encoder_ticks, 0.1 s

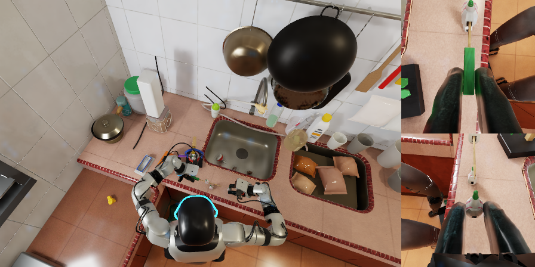R joints 0 -71 10 -2 38 -2 64, 231 -175 80, 26 78 -57, 96 -28 6, 17. L joints -75 43 -64 10 -29 23 -71, 288 17 96, -12 -55 -83, -96 28 -4, 10. Camera -105 -2 1131, 54 -2 -84, -1 -100 2
2047,1245,2157,2021,2486,2031,2777,17,1193,2537,1317,2167,1717,2312,1245,10

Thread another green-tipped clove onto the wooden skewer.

2049,1241,2151,2021,2491,2030,2776,0,1193,2537,1317,2167,1717,2312,1245,0
